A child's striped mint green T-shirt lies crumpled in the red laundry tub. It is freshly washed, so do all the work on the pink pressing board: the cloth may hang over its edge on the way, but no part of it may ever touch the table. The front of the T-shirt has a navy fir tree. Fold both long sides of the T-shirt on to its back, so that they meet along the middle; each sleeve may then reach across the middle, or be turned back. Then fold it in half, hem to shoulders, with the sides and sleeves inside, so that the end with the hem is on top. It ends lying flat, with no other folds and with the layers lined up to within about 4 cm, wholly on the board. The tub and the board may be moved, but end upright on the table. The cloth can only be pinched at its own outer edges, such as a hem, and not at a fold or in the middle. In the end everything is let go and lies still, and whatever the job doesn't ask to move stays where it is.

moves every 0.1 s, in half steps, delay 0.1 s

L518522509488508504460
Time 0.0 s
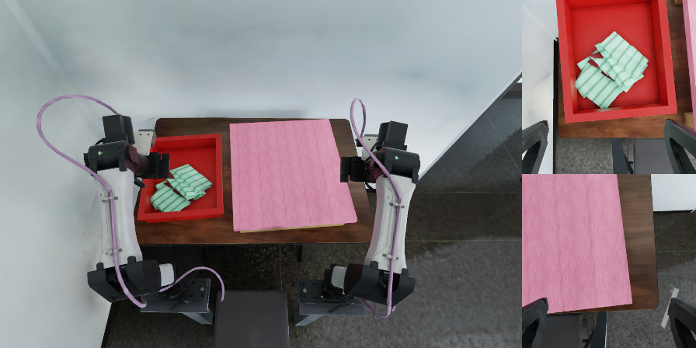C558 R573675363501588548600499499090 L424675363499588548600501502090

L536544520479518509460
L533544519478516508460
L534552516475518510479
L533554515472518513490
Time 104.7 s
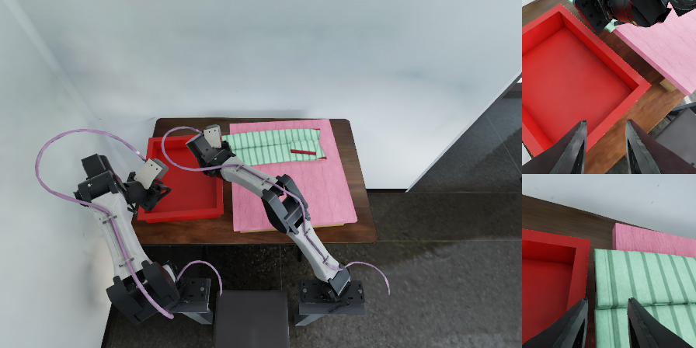C558 R466713416507553584596472509029 L433686354544571555579498438030

hold
hold
hold
R499520511492496499500
R498536520486496498500
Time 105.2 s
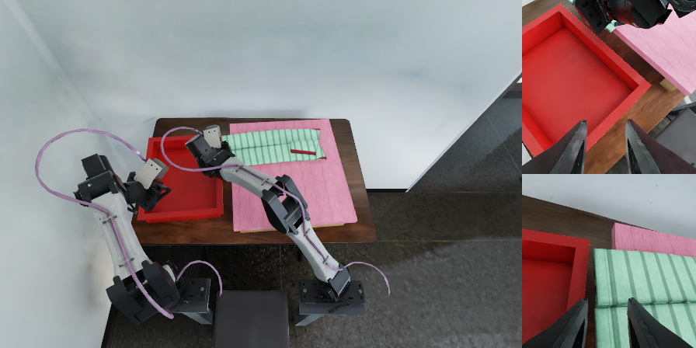C558 R466713416508553584596472509029 L433686354544571555579498439030

R499548524480494498500
R502550519480494498500
R508546514482494497500
R506538508486494498500
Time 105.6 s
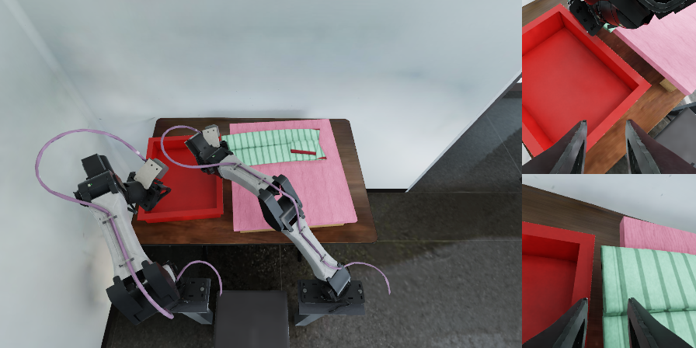C558 R465719419508558581595471512029 L433686354544571555579498439030

R501530504490494500500
R498526504491494502500
R499526506491494502500
R501526507491496502500
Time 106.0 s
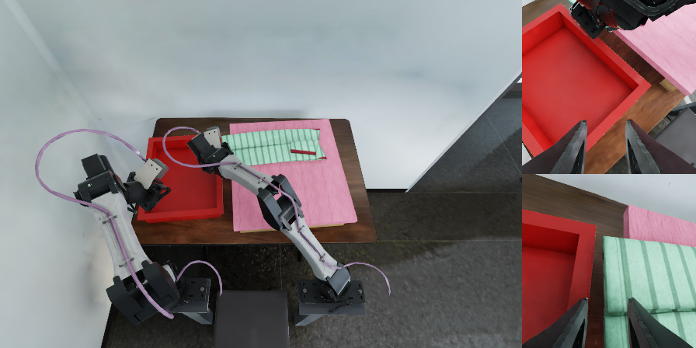C558 R465723419507561579595471514029 L433686354544571555579498439030

R502526509493496501500
R502520509493496501500
R502514506494496502500
R502508506494496502500
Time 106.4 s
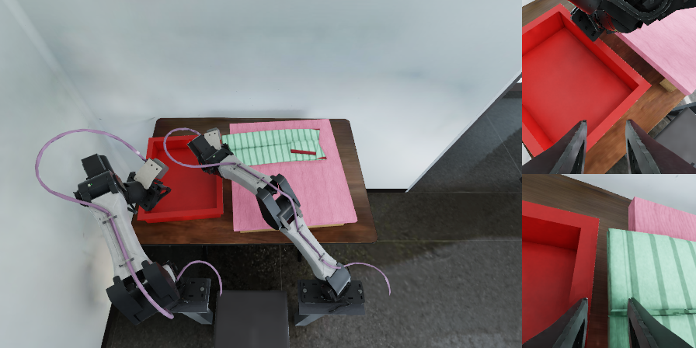C558 R465726419507562578595471515029 L433686354544571555579498439030

R504506505
R503506503
R503506503
R503506503
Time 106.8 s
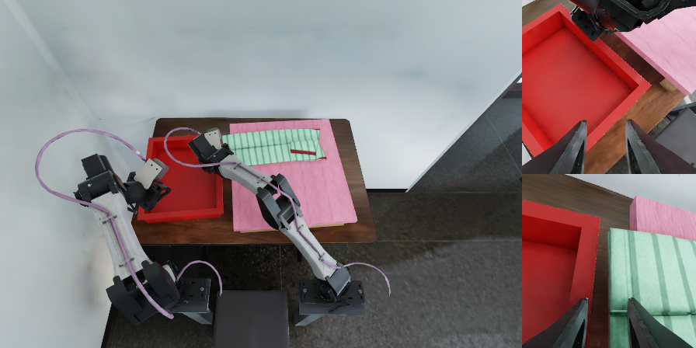C558 R465726420506563577595472515029 L433686354544571555579498439030

R501504502
hold
hold
R500500500502500499471
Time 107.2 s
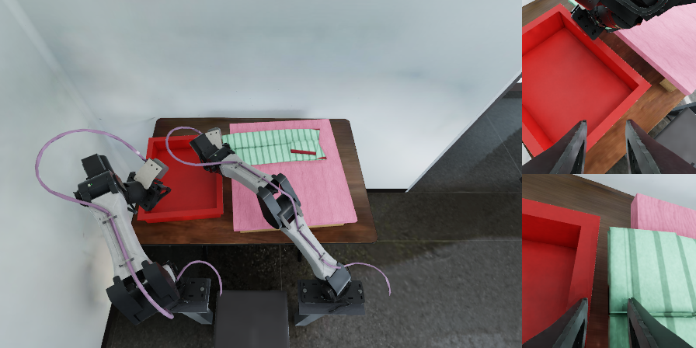C558 R465726420505564577595473516029 L433686354544571555579498439030

R500500500502500499471
R500500500502500499488
R500500500502500499490
R500500500502500499490
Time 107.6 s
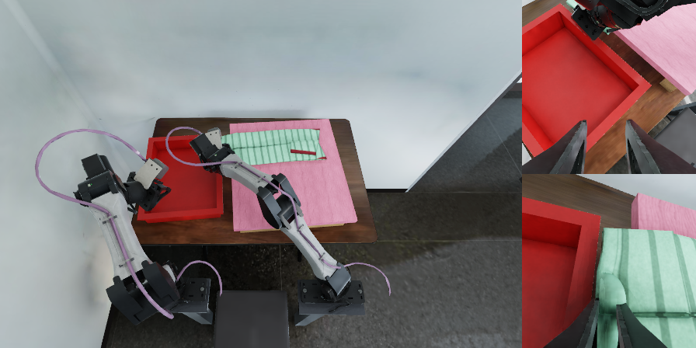C558 R465726420505564577595473517011 L433686354544571555579498439030

R500500500500500500490
hold
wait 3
R503486500500502516490
R503470500497504531490
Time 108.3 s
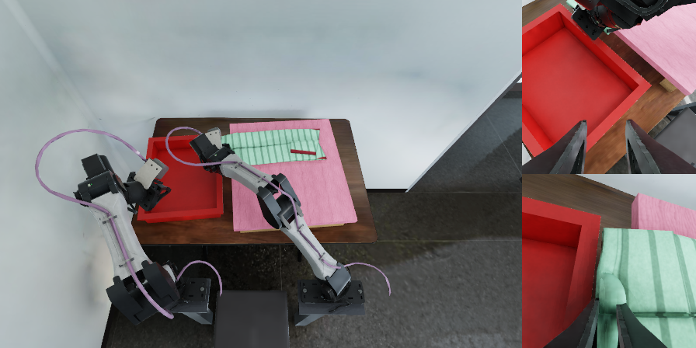C558 R465727420505564577595473517011 L433686354544571555579498439030

R506452501494504546490
R508428504494506556490
R512412506495506563490
R511406507496508565490
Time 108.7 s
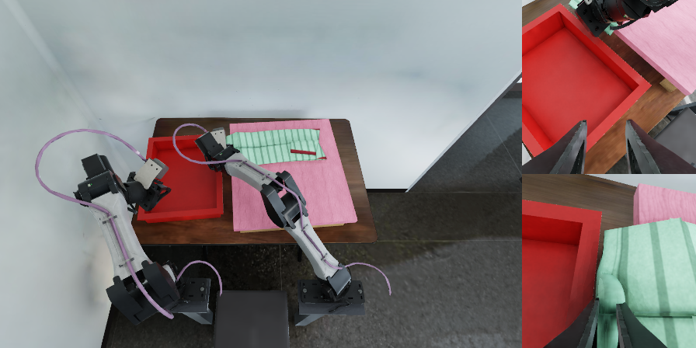C558 R467725420495568573598491516011 L433686354544571555579498439030

R512394506498506568490
R512384506501504568490
R519376505501502568490
R525370508501500568490
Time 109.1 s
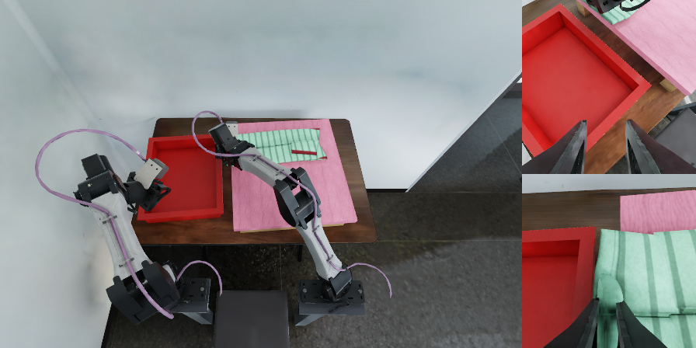C558 R472716420479568571598518511011 L433686354544571555579498439030

R529368507500500570490
R531366506500498567490
R530370502500498567490
R530372499501496568490
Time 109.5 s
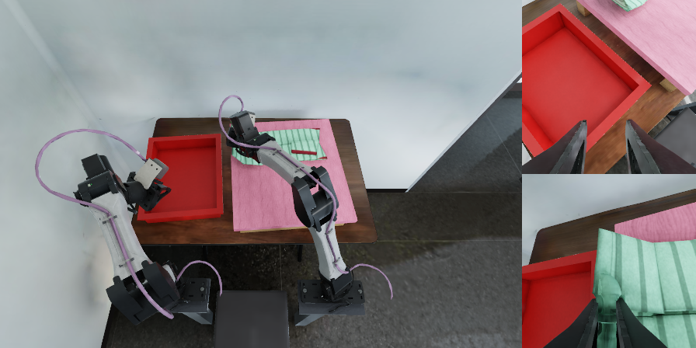C558 R480703423464562570589545507011 L433686354544571555579498439030

R535382495501494568490
R539388497501494568490
R542390497503494567490
R542390497504494566490
